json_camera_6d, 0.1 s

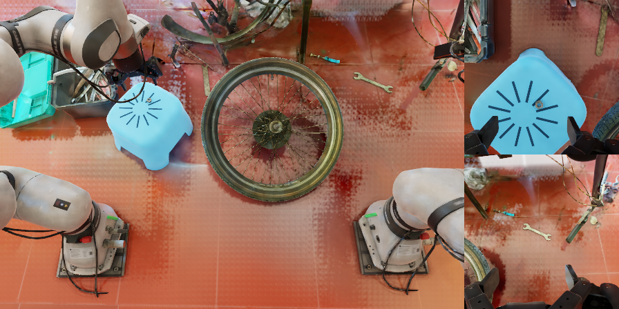R 567 -254 818, 2 -13 99, 100 1 -2, 89. L -277 -207 964, 1 38 93, 98 -19 6, 89. Camera 1067, -1 -39 -92
{"right": {"position": [0.567, -0.254, 0.818], "rotation": [0.005, -0.992, -0.126, 1.000, 0.007, -0.016], "gripper": 0.089}, "left": {"position": [-0.277, -0.207, 0.964], "rotation": [-0.196, -0.907, 0.373, 0.980, -0.187, 0.061], "gripper": 0.089}}

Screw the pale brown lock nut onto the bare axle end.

{"right": {"position": [0.567, -0.254, 0.818], "rotation": [0.005, -0.992, -0.126, 1.000, 0.007, -0.016], "gripper": 0.089}, "left": {"position": [-0.268, -0.203, 0.967], "rotation": [-0.203, -0.900, 0.385, 0.979, -0.190, 0.072], "gripper": 0.089}}
